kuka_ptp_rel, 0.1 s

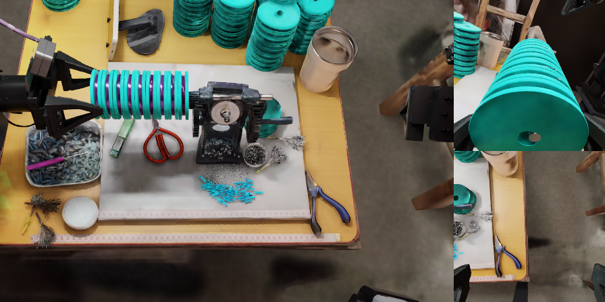R joints -14 74 89 -80 -5 -10, 267 -362 296, 44 -1 -90, -4 -100 0, 90. L joints -4 114 46 68 84 -21, 355 122 173, 4 -100 0, -93 -4 35, 77. Camera -4 -5 838, 37 -11 -92, -3 -99 11

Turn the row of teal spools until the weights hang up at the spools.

L: PTP_REL {A1 0.01, A2 0.01, A3 0.05, A4 -0.11, A5 0.14, A6 11.78}
L: GRIP(72.1)
